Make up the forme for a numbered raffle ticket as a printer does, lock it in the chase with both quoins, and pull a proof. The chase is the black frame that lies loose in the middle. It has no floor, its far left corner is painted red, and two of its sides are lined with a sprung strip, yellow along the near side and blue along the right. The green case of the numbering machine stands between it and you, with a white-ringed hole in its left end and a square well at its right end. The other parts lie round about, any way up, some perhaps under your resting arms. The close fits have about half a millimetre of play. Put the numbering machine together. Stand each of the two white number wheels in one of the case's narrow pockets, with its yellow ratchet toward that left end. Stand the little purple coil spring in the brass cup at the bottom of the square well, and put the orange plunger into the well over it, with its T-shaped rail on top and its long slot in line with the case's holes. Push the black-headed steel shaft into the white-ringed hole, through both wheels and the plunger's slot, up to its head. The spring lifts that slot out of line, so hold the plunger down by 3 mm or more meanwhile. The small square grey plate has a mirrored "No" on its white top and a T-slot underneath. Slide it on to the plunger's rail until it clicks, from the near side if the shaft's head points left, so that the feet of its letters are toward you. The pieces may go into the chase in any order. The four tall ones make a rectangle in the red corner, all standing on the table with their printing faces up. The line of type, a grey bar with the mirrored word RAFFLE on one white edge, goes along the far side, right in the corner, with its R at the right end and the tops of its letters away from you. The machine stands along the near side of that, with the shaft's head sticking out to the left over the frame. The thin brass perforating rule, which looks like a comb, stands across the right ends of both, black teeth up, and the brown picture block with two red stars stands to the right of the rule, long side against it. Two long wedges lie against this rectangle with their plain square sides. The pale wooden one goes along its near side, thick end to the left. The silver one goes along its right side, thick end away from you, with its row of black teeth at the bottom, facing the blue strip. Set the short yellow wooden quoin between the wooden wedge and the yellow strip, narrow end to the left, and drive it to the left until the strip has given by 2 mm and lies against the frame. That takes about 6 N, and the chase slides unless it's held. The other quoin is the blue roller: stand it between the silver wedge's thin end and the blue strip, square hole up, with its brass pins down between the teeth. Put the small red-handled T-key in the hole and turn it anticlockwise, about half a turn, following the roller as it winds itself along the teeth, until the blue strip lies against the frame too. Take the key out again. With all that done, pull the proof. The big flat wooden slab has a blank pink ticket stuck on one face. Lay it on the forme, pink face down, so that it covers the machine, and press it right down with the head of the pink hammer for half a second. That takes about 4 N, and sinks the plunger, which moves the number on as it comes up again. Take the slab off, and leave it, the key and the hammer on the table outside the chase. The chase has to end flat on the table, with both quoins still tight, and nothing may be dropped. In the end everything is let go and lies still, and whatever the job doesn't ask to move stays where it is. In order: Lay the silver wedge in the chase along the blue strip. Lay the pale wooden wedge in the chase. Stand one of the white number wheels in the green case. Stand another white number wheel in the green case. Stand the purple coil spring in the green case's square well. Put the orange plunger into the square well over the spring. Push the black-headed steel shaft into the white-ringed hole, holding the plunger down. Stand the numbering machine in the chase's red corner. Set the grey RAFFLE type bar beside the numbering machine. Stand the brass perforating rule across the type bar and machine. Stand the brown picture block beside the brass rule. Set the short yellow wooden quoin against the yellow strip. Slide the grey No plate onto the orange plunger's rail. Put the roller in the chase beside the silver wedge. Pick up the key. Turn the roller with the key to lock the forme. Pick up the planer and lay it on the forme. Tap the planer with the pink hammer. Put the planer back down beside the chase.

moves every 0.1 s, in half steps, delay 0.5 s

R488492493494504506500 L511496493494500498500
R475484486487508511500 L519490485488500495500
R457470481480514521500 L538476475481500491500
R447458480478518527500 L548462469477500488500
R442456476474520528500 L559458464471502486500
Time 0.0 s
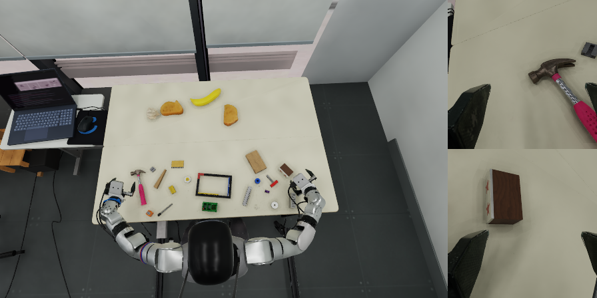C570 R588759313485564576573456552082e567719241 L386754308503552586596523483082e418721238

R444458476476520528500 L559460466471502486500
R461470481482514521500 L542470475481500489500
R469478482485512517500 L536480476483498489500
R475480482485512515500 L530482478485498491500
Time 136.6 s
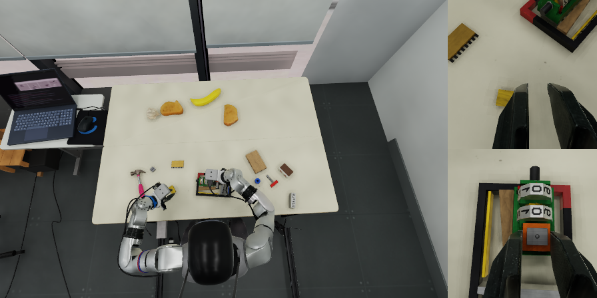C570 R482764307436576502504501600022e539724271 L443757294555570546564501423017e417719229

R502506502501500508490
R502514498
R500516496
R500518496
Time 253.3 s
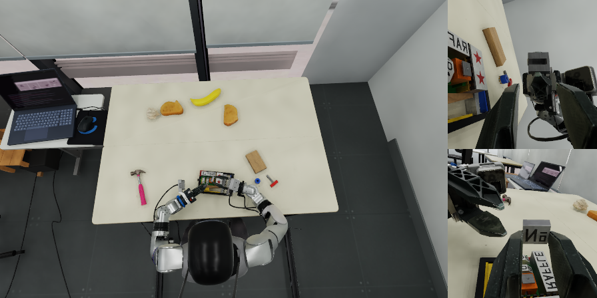C570 R486747306404498527527484595021e552728258 L480747300583499555514404476032e436737234

R497522486519476461490 L486522505534512528500
R499522486519476461490 L486522505534510530500
R497520486519474461490 L486520505536510529500
R499520488519474461490 L486520505536512529500
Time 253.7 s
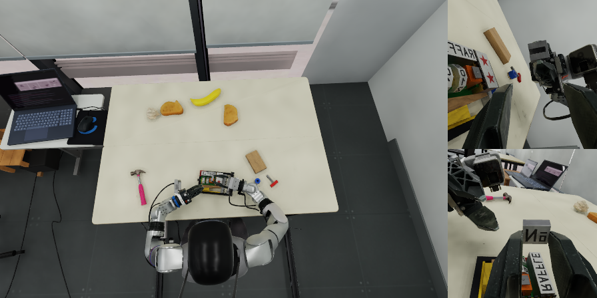C570 R486746306402504522520477595021e552726260 L476748299587501549525414456044e432735235

R501522488519476461490 L484520505536512531500
R503522490519476461490 L484520505536512531500
R505520492521476461490 L484520505536512531500
R505520492521476461490 L483520507536512531500
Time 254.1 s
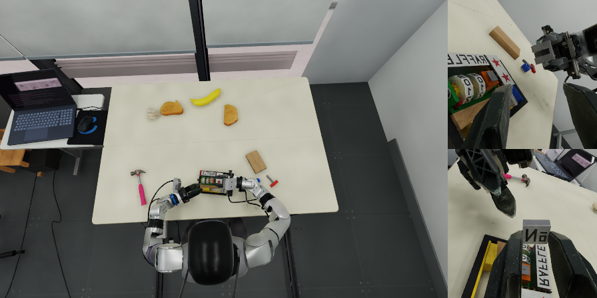C570 R485749304403524508499463593021e553722265 L475751299590505543534429438044e431734237

R505518492521478461490 L484520505536510531500
R504518494521478461490 L482520505536510529500
R506518496521478461490 L484518505536512529500
R506518498521476461490 L483518507536512531500
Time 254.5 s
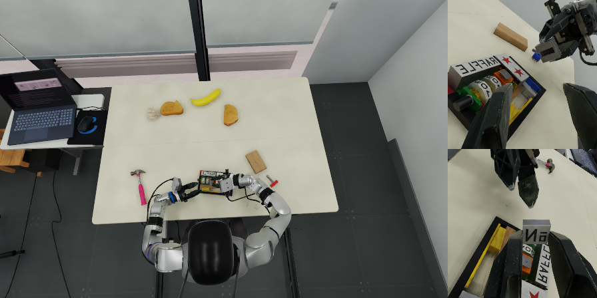C570 R484751302410543498476455586021e553718269 L473754300592511538538450422044e430733240

R504516496521476463490 L484522505534512530500
R504516496521476463490 L484528505534512528500
R506516498521478463490 L486534505525508520500
R504514498523478462490 L492536503513504511500
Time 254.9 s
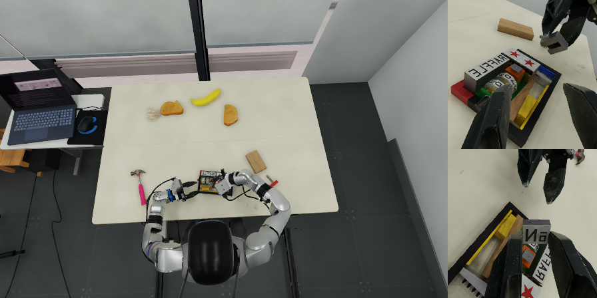C570 R485753301422563492454453575021e551713272 L471757300592518534538474411044e430732242

R504514500523478462490 L494526502504500506500
R504514500523478463490 L496514500
R506512502523478463490 L498504500
R506512504523478463490 L498502502
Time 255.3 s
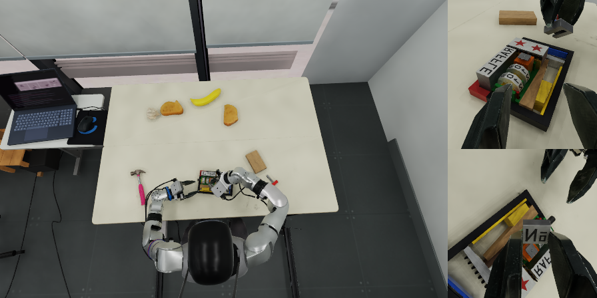C570 R485755300439578489434457561021e548710276 L469761301591525532534497406044e431732244

R506510504523478463490e467494514
R506510504525478464490e465496512 L496502502
R506508506525478464490 L496502502
R503506508527478464490
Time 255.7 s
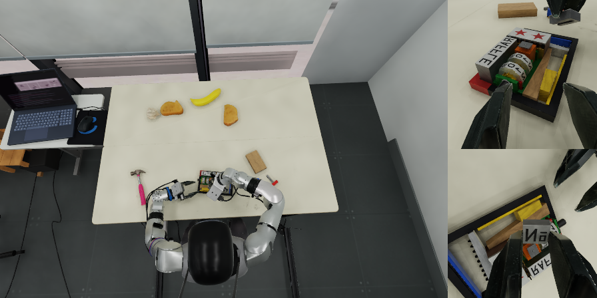C570 R484757298458590491417466545021e543707279 L469764301591526532534499406044e432733246

R503508510525478464490
R505508510525478464490
R505516518520484473490
R508520525515492481490
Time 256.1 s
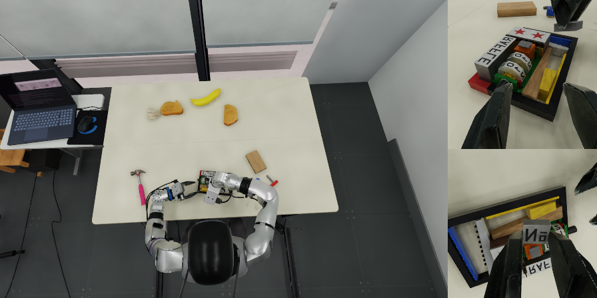C570 R485759297479598497406481528021e537706282 L469764300591527532533499406044e432733246

R506520526511496489490
R504512522509498493490
R502508522508500497490e488490503
R500508522506500498490e490490501
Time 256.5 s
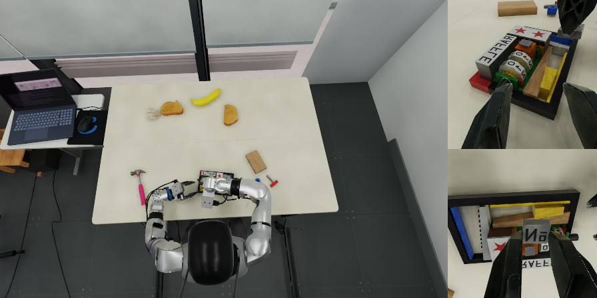C570 R484760296497600507401497511021e530704283 L469764301591527532534499406044e432732246

R501512520
R501514516
R501510514
R501506512
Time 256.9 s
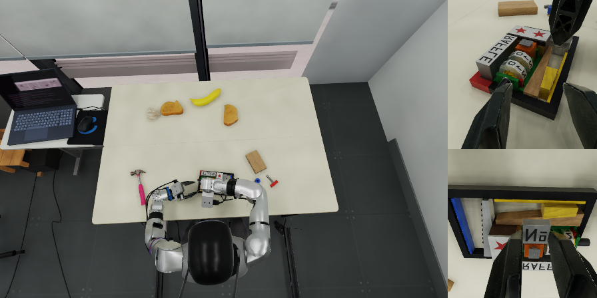C570 R485763299503599511400502509021e527705283 L468764301591527532534499406044e432732246

R501502508
R501500508
R502500506
R502500506
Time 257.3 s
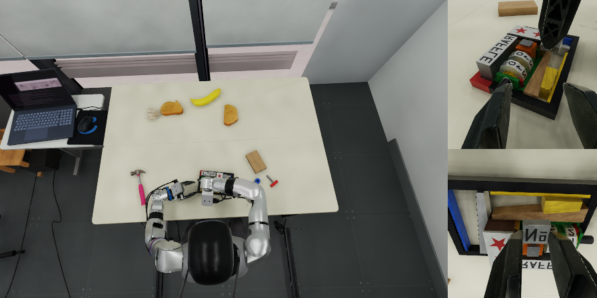C570 R485765301504599512400502509021e526704283 L468764301591527532534499406044e432732246

R502500506
R502500504
hold
hold
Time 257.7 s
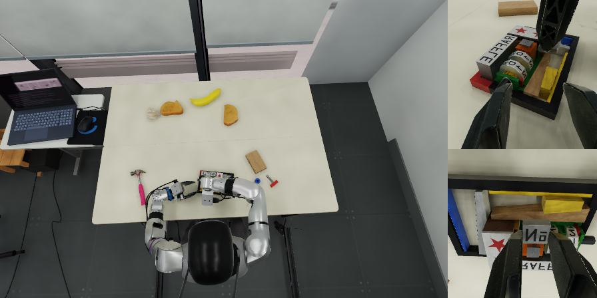C570 R485765301503599512400502509021e525704283 L468764301591527532534499406044e432732246

R502500506
R499500508504502500490
R499500508
R499500508
R498500506
R498502506
R500500506
R500500504
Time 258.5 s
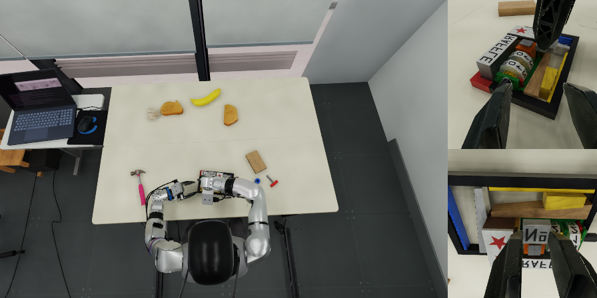C570 R485766303504599513401502511021e525704283 L468764301591527532534499406044e432732246

hold
hold
hold
hold
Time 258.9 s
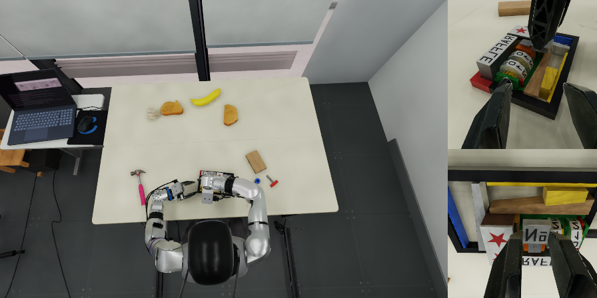C570 R485766304503599513401502511021e525704283 L468764301591527532534499406044e432732246

hold
hold
hold
hold
R496498502
R496500502
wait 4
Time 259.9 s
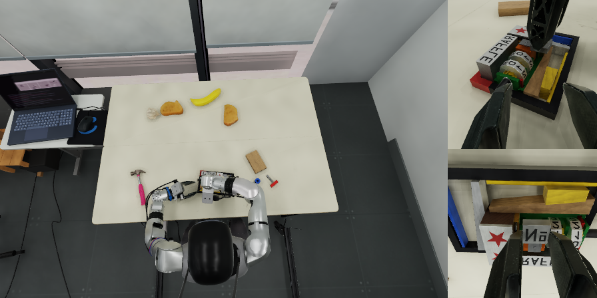C570 R485766304503599514401502510021e525704283 L468764301591527532534499406044e432732246

hold
R500500500
R502502500
hold
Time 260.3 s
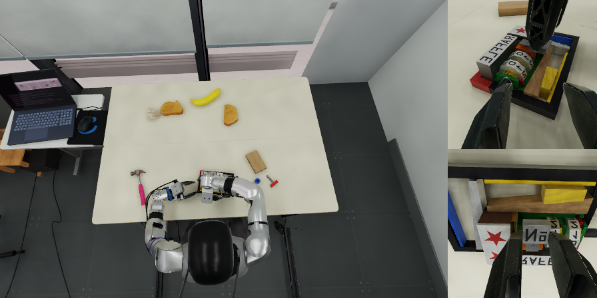C570 R484766304503599514401502510021e524704283 L468764301591527532534499406044e432732246

R504500502
R504500502
R504500502
R506500504
R504500504
R504500506
R504500506
R502500504
